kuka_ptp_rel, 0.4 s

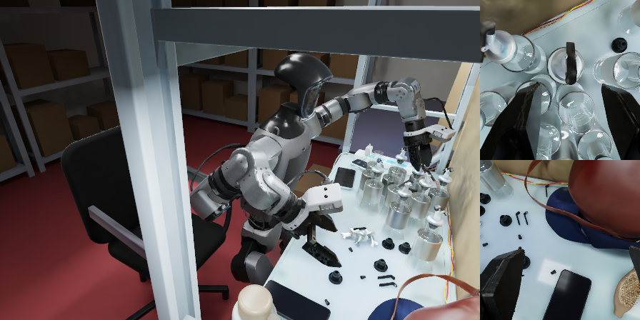R joints 11 -75 -70 -23 70 87 38, 230 -279 223, 70 33 -63, 37 -93 -8, 80. L joints -124 70 -89 23 -93 83 -15, 344 197 202, 40 -19 -90, -40 -92 2, 47. Camera 307 -717 610, -48 75 -46, 84 54 0

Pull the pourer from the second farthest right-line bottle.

L: PTP_REL {A1 4.19, A2 -2.21, A3 -2.37, A4 0.24, A5 6.37, A6 -7.21, A7 -7.14}
L: GRIP(46.3)
